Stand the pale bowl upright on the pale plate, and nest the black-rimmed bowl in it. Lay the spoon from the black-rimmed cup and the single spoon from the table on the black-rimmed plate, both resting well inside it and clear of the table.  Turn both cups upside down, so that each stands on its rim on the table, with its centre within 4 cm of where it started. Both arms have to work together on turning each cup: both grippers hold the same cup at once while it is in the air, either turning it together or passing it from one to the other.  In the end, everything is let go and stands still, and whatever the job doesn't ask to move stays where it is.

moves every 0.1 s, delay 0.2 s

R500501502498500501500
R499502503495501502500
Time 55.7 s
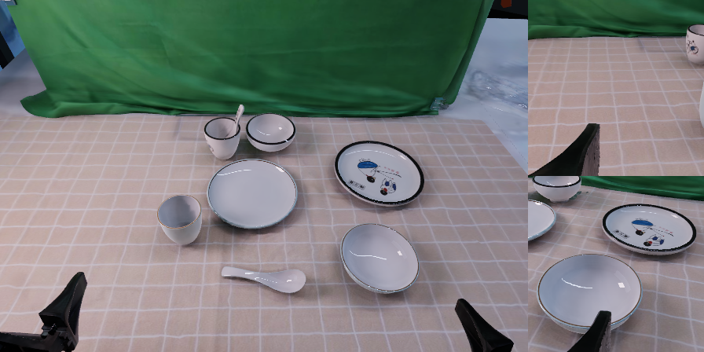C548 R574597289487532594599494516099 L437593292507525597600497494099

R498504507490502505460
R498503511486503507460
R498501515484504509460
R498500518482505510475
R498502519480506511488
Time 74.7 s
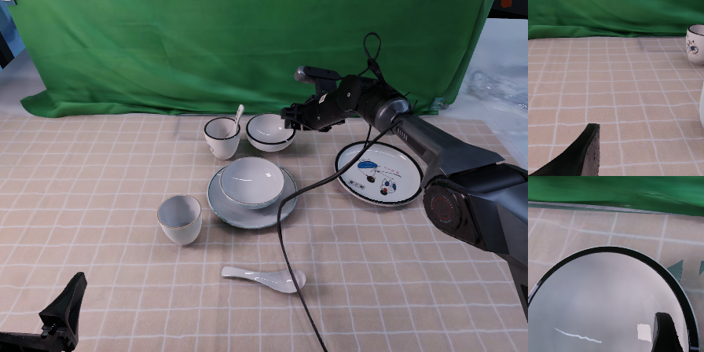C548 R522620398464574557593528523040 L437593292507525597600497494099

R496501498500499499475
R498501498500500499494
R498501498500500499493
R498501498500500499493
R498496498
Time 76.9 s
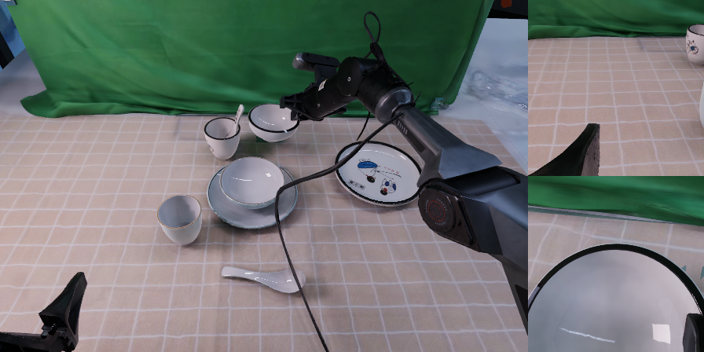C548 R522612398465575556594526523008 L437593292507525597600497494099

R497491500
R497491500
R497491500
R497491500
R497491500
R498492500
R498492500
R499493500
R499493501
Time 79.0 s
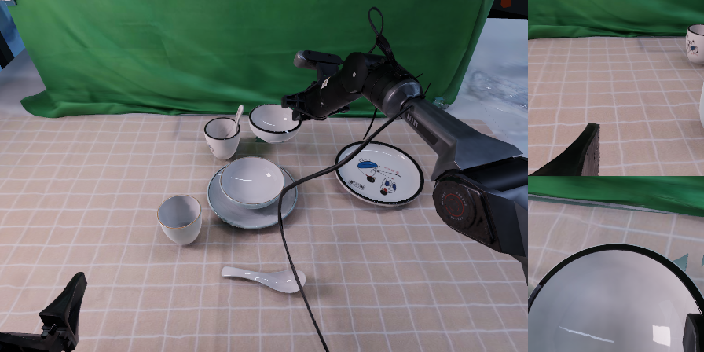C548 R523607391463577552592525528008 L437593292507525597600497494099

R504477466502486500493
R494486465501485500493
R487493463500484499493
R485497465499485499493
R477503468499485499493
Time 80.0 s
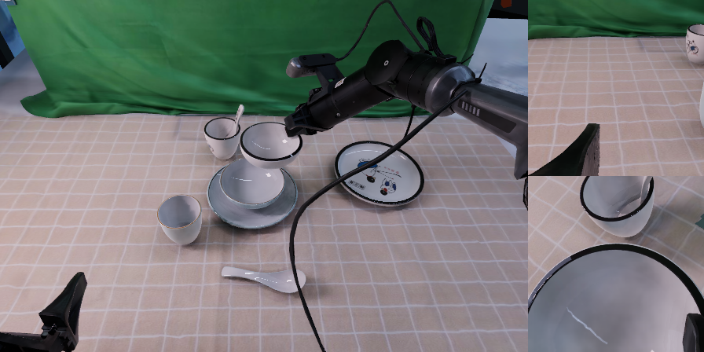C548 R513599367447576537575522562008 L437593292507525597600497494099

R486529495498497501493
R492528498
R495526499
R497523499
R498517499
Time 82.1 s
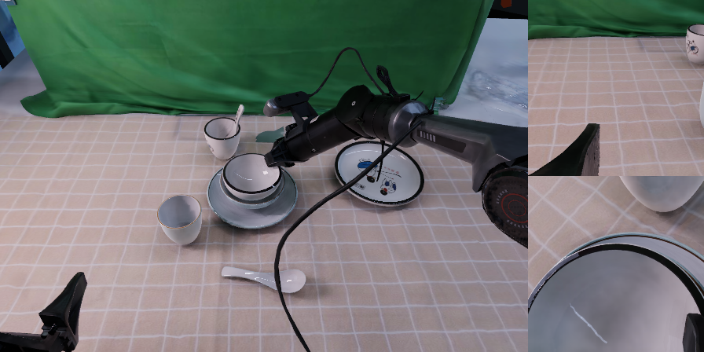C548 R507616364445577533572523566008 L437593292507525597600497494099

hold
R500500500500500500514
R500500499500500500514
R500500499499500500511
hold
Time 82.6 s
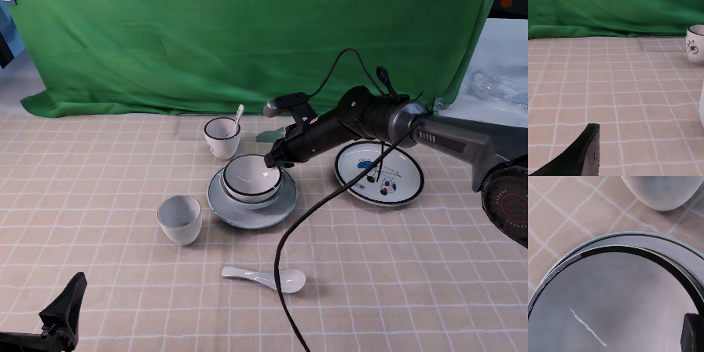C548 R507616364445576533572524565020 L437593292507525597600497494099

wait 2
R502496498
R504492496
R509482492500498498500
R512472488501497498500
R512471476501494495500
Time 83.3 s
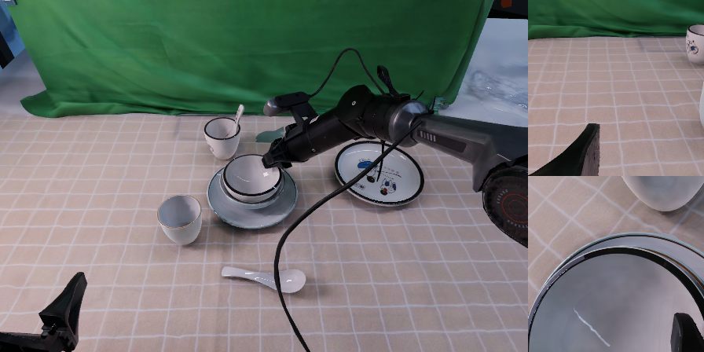C548 R507615364444576533572525565021 L437593292507525597600497494099

R512475467500491493500
R508486459499488491517
R503495454499486489517
R499501457500486489509
R497505456500484489500
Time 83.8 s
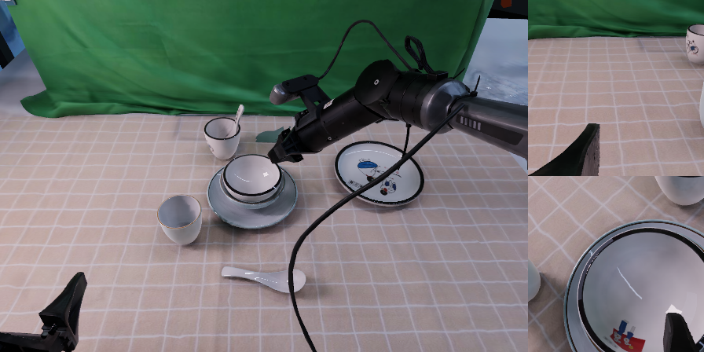C548 R510603352446579528566519573037 L437593292507525597600497494099

R498507455501484489500
R499508457501485489500
R499510457501484489500
R499512456501484489500
R499513458501485489500
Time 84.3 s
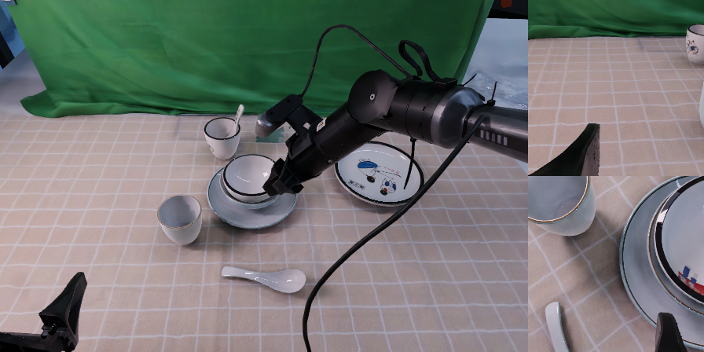C548 R507604335452586519552511585038 L437593292507525597600497494099

R499515458501485489500
R499515461501486490500
R501514466501487491500
R501512472501489493500
R502510478501491494500
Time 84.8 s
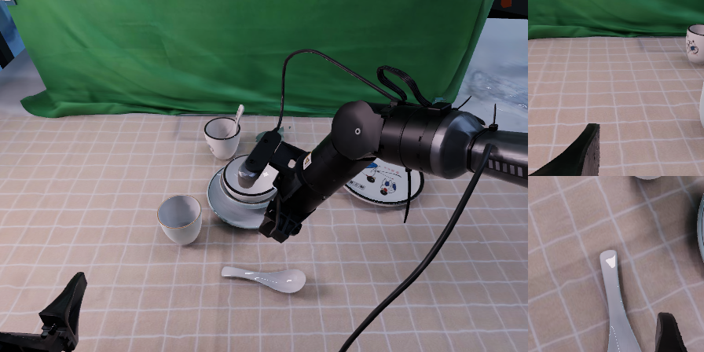C548 R505608320459590511537506593038 L437593292507525597600497494099

R502509483501493495500
R502508487501494495500
R502507489502495496500
R502506491502496497500
R503506491501496497500
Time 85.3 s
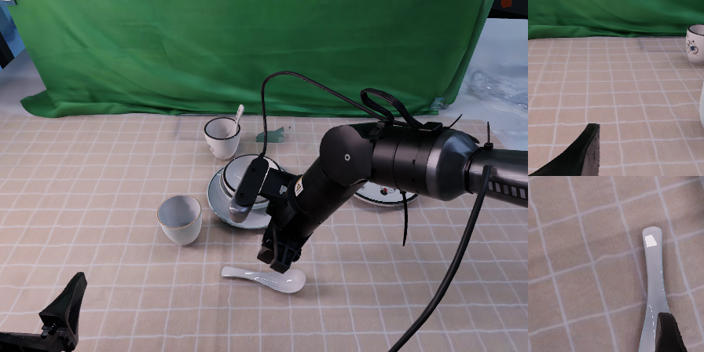C548 R505611312463593507528504596038 L437593292507525597600497494099

R503506492501496497500
R502506491501496497500
R503505494501497497500
R503503497
R503502499
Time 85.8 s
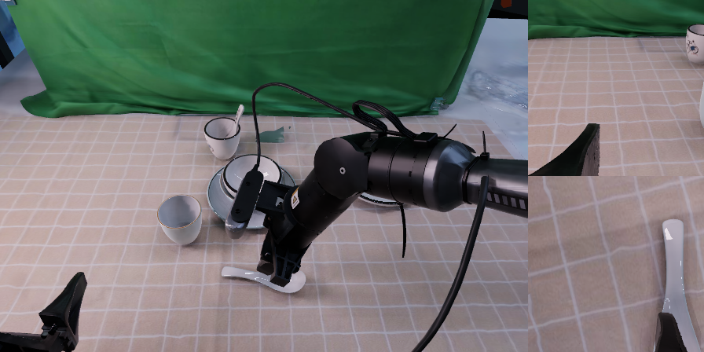C548 R504613309466594506524503597038 L437593292507525597600497494099

R503502499
R503502499
R503502499
R503502499
R503501499
R502501500
hold
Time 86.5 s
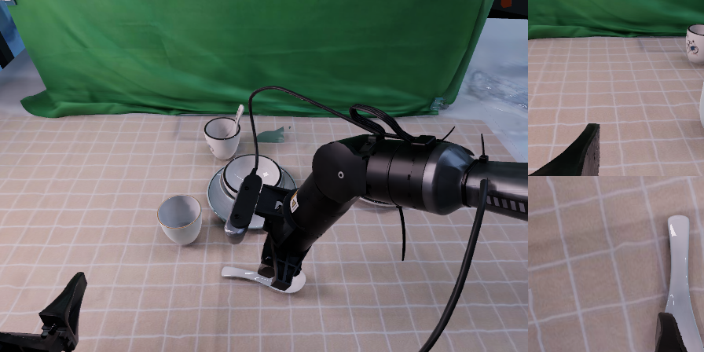C548 R505613308467594506522502598038 L437593292507525597600497494099

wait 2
R500504501
R499507501
R496516502
R494524503
R492532503
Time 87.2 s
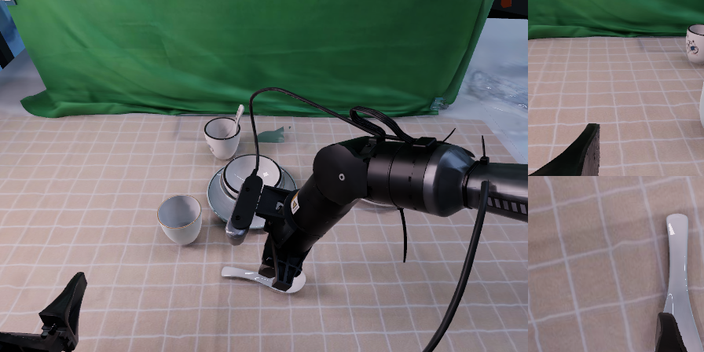C548 R505614309466594507522500597038 L437593292507525597600497494099

R491537502499499500500
R491535501
R491533500
R492527500
R493522499
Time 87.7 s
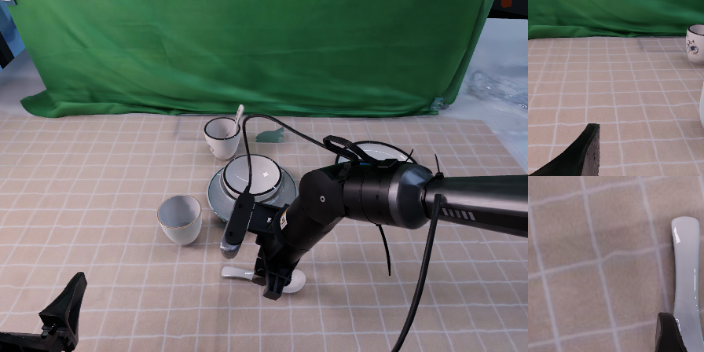C548 R502626310467594508522500598038 L437593292507525597600497494099

R496516499
R497512499
R499509498498500499463
R499508498498500499463
R499507498498500500477
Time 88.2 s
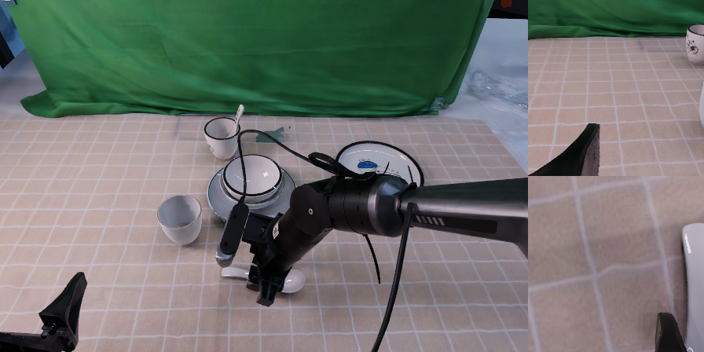C548 R500630310466594508521500598031 L437593292507525597600497494099

R499506498498500500485
R499506498498500499485
R500506498498500499485
R500502498
R500498498
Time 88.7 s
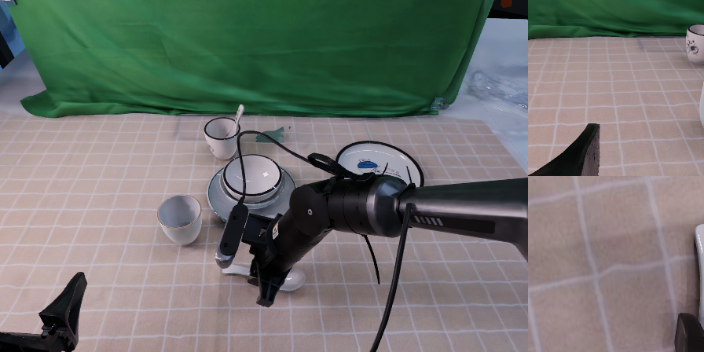C548 R500630310466594508521500598017 L437593292507525597600497494099

R500487498
R499477498
R499469499
R498467500
R499477500
R499487500
R499495500
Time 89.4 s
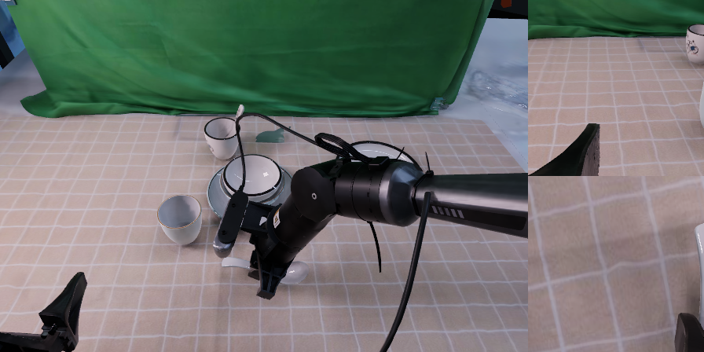C548 R500622310467594506521501598017 L437593292507525597600497494099

R499497500
R498496501
R498496501
R498496501
R498497501
R498497501
R499498500
hold
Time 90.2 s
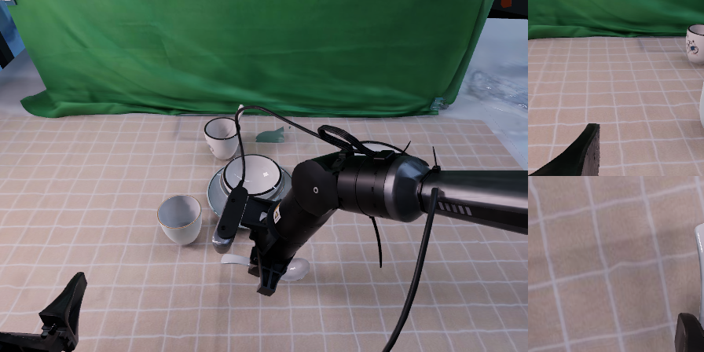C548 R500621310467594506521501598017 L437593292507525597600497494099

hold
hold
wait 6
R505497505500502500490 L501494503498501500500
R510494510500505500490 L502489505495501500500
R520490518500509500490 L504478513491501500460
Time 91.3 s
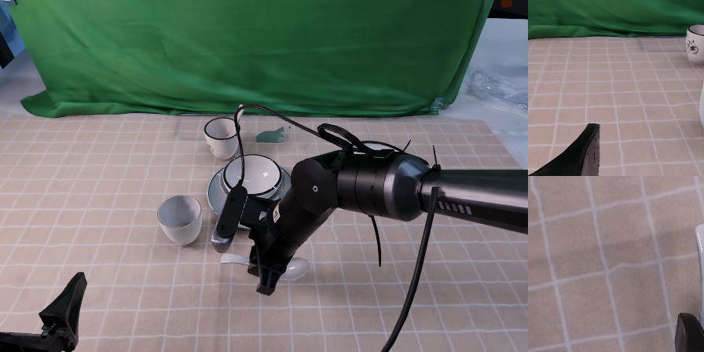C548 R500620310467594506521502598017 L437593292507525597600497494099

R528487526501513500490 L506471520488502501460
R529487527501513500490 L506473521488502501460
R531488528500513500490 L508476525488502502476
R532488529500514500490 L510479529488502502489
R535488531500515500490 L511478533488501503500
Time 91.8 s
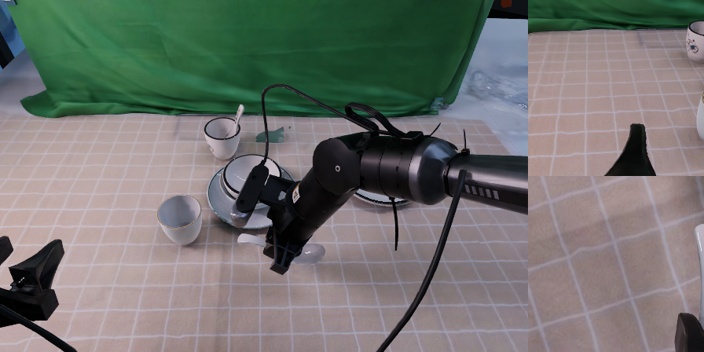C548 R508616317468594510534501594017 L438583299508538592600497493044

R526491524500511500490 L508484525491499503500
R527492524500511500490 L507488527493497503500
R529493525500513500490 L507490532493497504500
R534493530500515500490 L510488538492498504500
R527494524500512500490 L508490529494499503500
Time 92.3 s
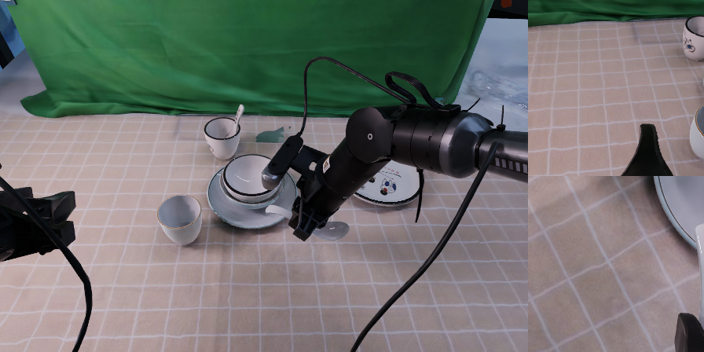C548 R519612327470594515550502587017 L441576311507550586600499493043

R528496524500512500490 L510494529495499503500
R530499525500513500490 L512496532495498504500
R535500530500515500490 L515496539495498505500
R528502523499512499490 L511497530496498504500
R529505524499512499490 L513499529497498504500
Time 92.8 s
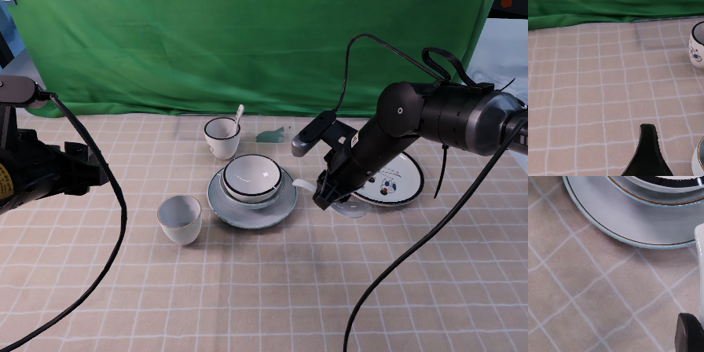C548 R530608338473594522565501576017 L446572325503557582600504494043

R531507525498513499490 L515502532498498504500
R536508530498515499490 L519502538498498504500
R529507523498512499490 L514502528499498504500
R529509523499512500490 L516503527499498504500
R531510525499513500490 L518505530499498504500
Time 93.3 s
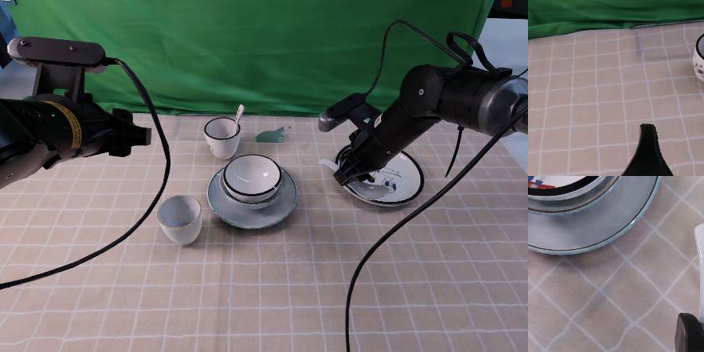C548 R540608347477594526576501565017 L452573337498560580600508496043

R535512529499515500490 L522506535500498505500
R529510523499512500490 L517505526500498504500
R529512523499512499490 L518507525501498504500
R531513525499513499490 L520509527501498504500
R535515529499515500490 L525511532502498504500
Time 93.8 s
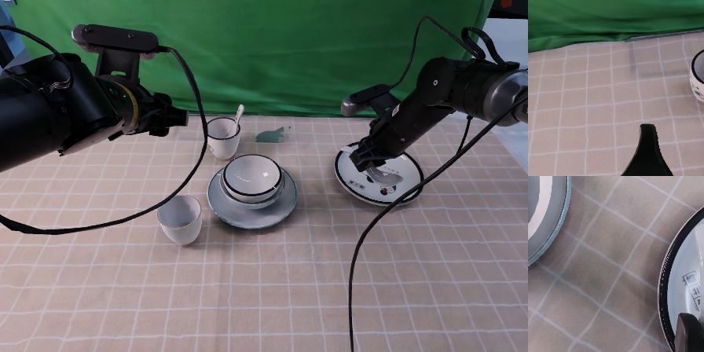C548 R551610357481594530585501552017 L459576349494561579599513498043

R529514521498512500490 L519508523501498504500
R527515519498511500490 L520509522502498504500
R527517520499511500490 L523511523503498504500
R530519523499512500490 L528514527503498504500
R525517517499509500490 L521511520503499503500
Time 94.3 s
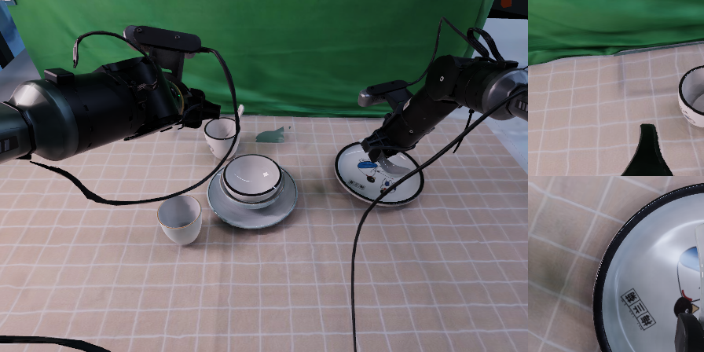C548 R561613366486594532593501538017 L468580360490559580599517499043

R519518513499507499490 L521511519503499503500
R515520510499505499490 L523513520504498503500
R514522511500506500490 L528516522505498504500
R513518509500505500490 L522513516504499503500
R511516507501503500490 L520511513504499503500
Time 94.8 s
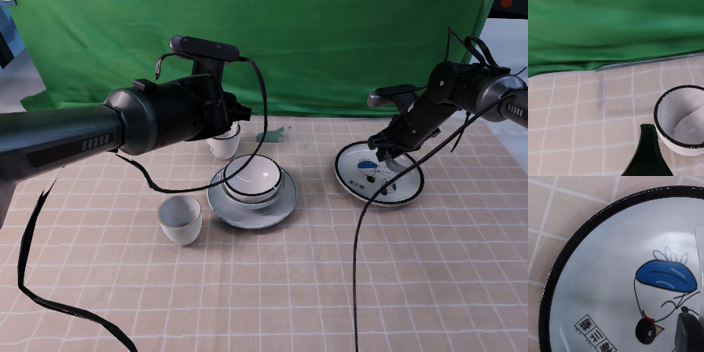C548 R567619372489594532596501528017 L478587369488556582598520501043

R508514505 L518509512504499502500
R506514504 L517508511504499502500
R506516502 L515508509503499502500
R506516500 L512506507503499502500
R506515500 L509503505503499502500
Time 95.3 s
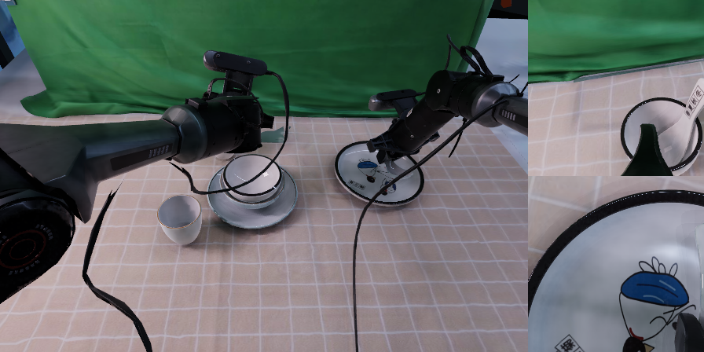C548 R569623374490594534597501525017 L487594375487552584597523501043

R506514500 L508502504503499501500
R505514500 L507501503503499501500
R505514499 L507501503
R505514499 L507502503
R505514499 L507502503
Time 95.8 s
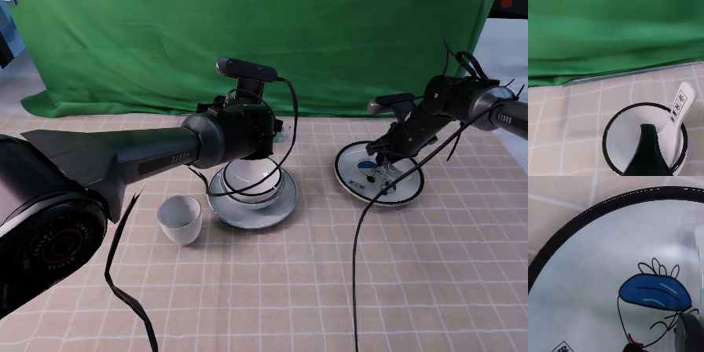C548 R569625374490594533597501525017 L491596377487551585597523501043

R505513499 L505500502
R505511499 L503498501
R505510499 L501497500
R505510499 L501497500
R505510499 L501498499
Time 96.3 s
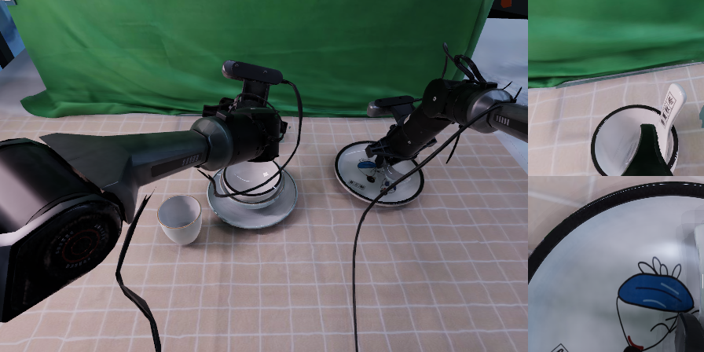C548 R569626374491594533597501525017 L492597378487550585597523501043

R505510499 L501498499
R505510499 L500498499
R505510499 L500498499
R505508499 L500498499
R503505500 L500498499
L500498499
L501498499
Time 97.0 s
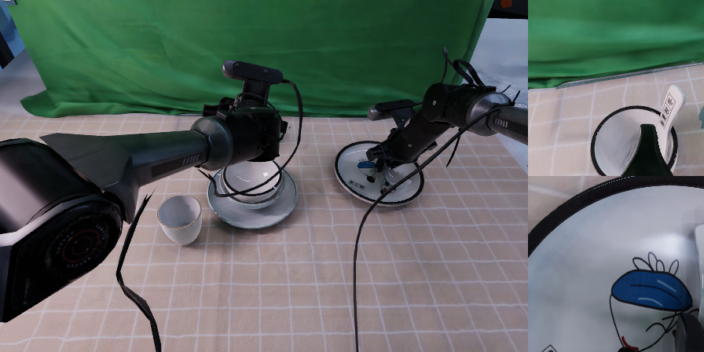C548 R570628374491594533597500525017 L492597378486550585597523502043

hold
hold
hold
hold
R500500500500501500514
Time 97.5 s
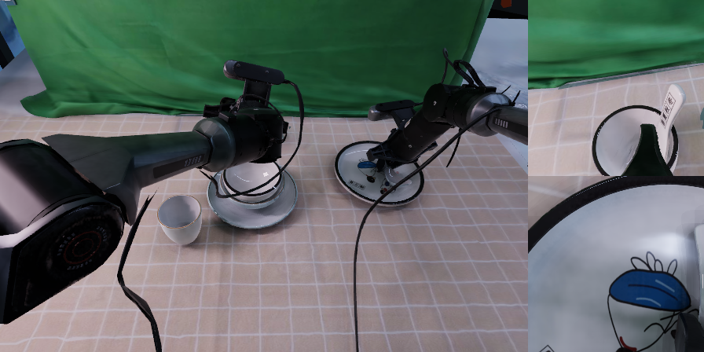C548 R570628374491594533597500525017 L492597377485550586597524502043

R500500500500500500514
R500500500500500500512
hold
hold
hold
hold
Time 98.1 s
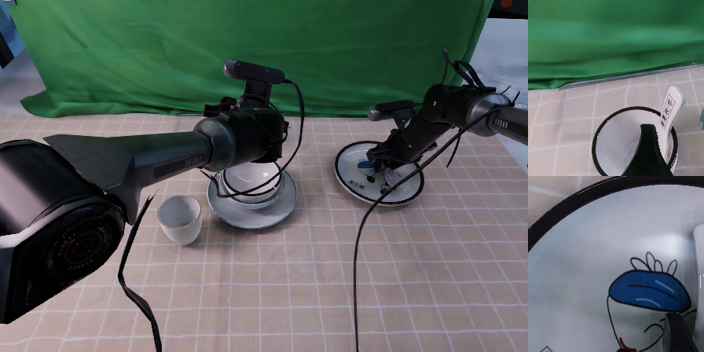C548 R570628374491594533597501525030 L493597378485549586597524503043

R500494498 L499503503
R500489497 L497505506499501500500
R503478494 L496510513498501500500
R506467491499501500500 L494514520496502499500
R517461490500504500500 L493517523496502499500
R526461491500506500500 L493519523497502499500
R525468494501506500500 L496515517
R530474495500507500500 L498511513
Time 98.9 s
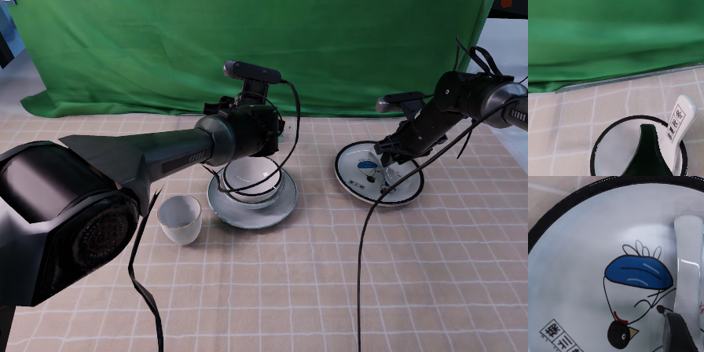C548 R574619372491594532597501523030 L491602384485551585597525501043

R534476496500508500500 L499508511
R540476496500509499500 L499507511
R529480497501507499500 L499506508
R529480497501507499500 L498505506
R532479497501507499500 L498504505
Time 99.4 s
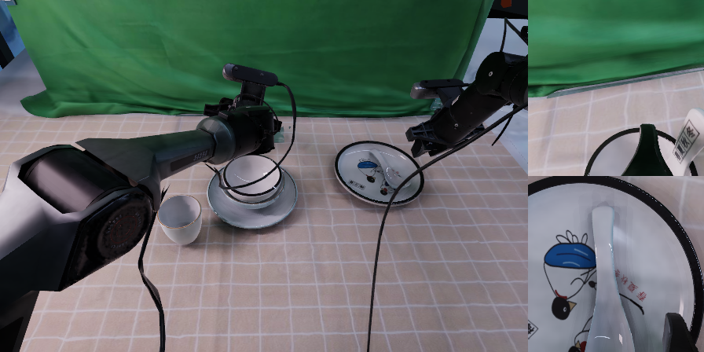C548 R588613370495594533599502512030 L491605388486551585597525501043

R540477496501509499500 L498503505
R530480496501507499500 L498503504
R530480496501507499500 L498502503499500498460
R533479496500507499500 L499501502499500498460
R526482497500506499500 L499501502499500498472
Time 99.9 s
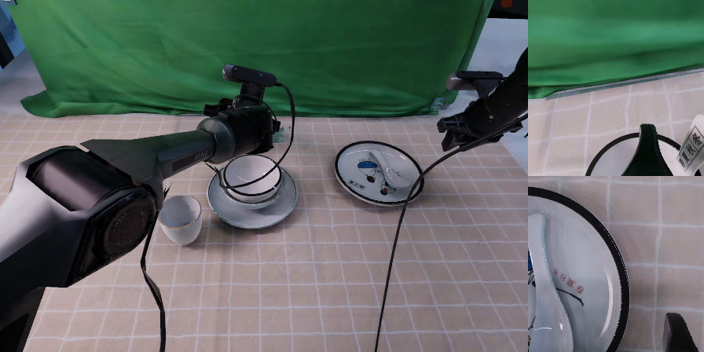C548 R600608370498594533600502502030 L490606389486551585597525501028

R516488497500504499500 L499502501499501499492
R505495497 L499502501499501498494
R500497498 L499502501499500499494
R500497498 L499502501499500499494
R500497498 L498498501
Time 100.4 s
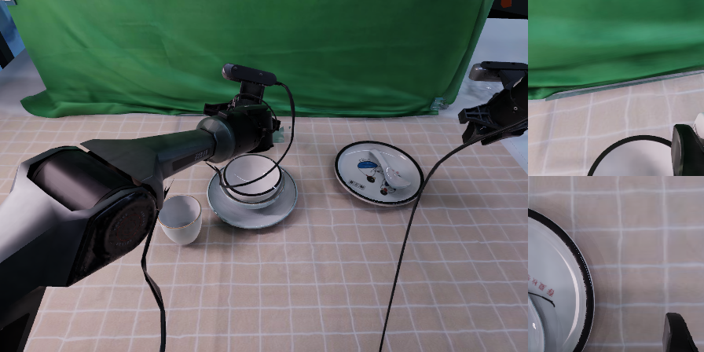C548 R607604370500594535600501497030 L490606390486551585597525501006

R500497498 L497493501
R500497499 L496481500
R500497500 L495470499
R500497500 L495471500
R500498500 L494468500
R499498500 L494469500
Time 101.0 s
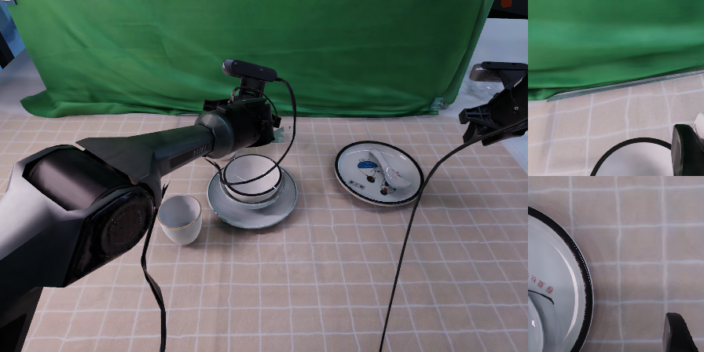C548 R607604369500594534600501497030 L490601389487553584597525499006

R499498500 L493471499
R499498500 L493472499
R499498500 L494479500
R499498500 L495482500
R499498500 L495483500
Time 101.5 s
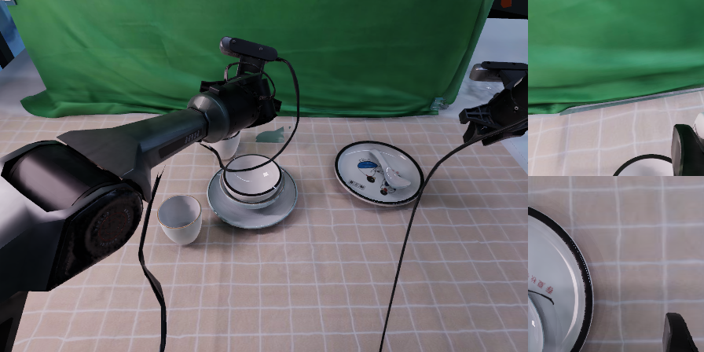C548 R607604369500594534600501497030 L490593389487552584597525499006

R499498500 L495482500
L495481500
L494481500
L494482500
L495484501
